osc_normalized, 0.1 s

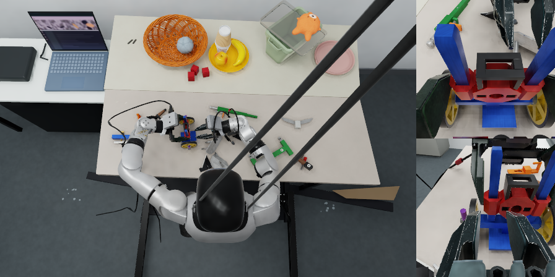R 294 77 93, -13 93 -34, 99 14 0, 25. L 317 123 83, 11 -87 -48, -99 -13 0, 78. Camera -37 39 1046, 31 0 -95, 1 -100 1

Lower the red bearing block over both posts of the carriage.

[0.000, 0.000, 0.000, 0.000, 0.000, 0.000, 0.38, 0.000, 0.000, 0.002, 0.000, 0.000, 0.000, 0.09]
